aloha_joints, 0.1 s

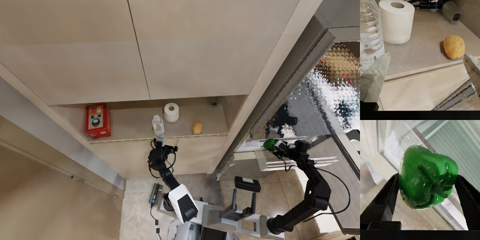R joints -1 100 -71 11 32 -57, 426 -252 246, 61 52 -60, 79 -48 38, 70. L joints 46 62 -41 -15 -52 -6, 286 384 387, 97 -15 -17, -12 -97 19, 100. Camera -123 249 1311, 50 10 -86, 19 -98 0
[0.796, 1.086, -0.710, -0.263, -0.913, -0.100, 0.99, -0.025, 1.737, -1.239, 0.184, 0.552, -0.993, 0.69]

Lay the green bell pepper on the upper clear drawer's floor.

[0.923, 1.169, -0.652, -0.446, -0.974, -0.074, 1.00, -0.008, 1.767, -1.283, 0.246, 0.547, -1.110, 0.29]
